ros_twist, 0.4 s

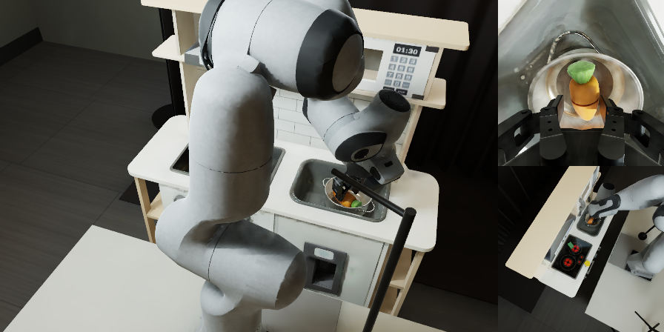R 451 -143 45, 15 16 -98, -77 63 -1, 44. Camera -378 -174 822, 71 26 -66, 35 -94 0

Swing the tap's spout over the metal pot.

twist: {linear: {x: -0.024, y: -0.026, z: 0.168}, angular: {x: 0.37, y: -0.24, z: 0.37}}
gripper: {position: 0.055}
